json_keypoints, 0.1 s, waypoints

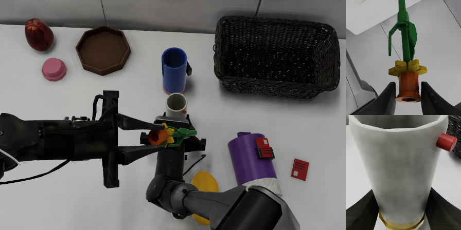R 408 6 58, 92 -3 -40, -3 -100 0, 48. L 249 29 348, 26 -89 -36, 87 5 50, 24. Camera 16 -16 951, 41 3 -91, 7 -100 0
{"right": {"points": [298.2, 8.7, 105.6, 409.1, 39.4, 57.7, 407.2, -28.1, 57.6]}, "left": {"points": [217.3, 136.1, 391.2, 267.9, 29.9, 358.8, 229.7, 27.6, 336.8]}}

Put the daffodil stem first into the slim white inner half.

{"right": {"points": [285.5, 26.1, 113.7, 393.7, 63.4, 67.8, 398.2, 6.2, 67.5]}, "left": {"points": [233.1, 135.0, 391.9, 278.8, 30.8, 350.1, 248.7, 28.9, 335.5]}}
